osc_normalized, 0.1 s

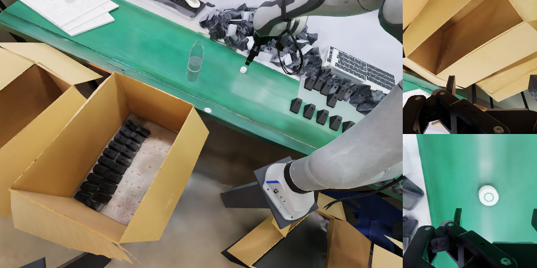R 581 -588 87, 0 0 -100, -67 74 0, 84. L 347 532 400, 46 1 -89, 1 100 1, 88. Camera 75 -1 715, 29 -29 -91, -36 -91 18

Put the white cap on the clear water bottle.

[0.007, -0.002, -0.064, -0.003, -0.007, -0.003, -0.18, 0.000, 0.000, 0.000, 0.000, 0.000, 0.000, -1.00]
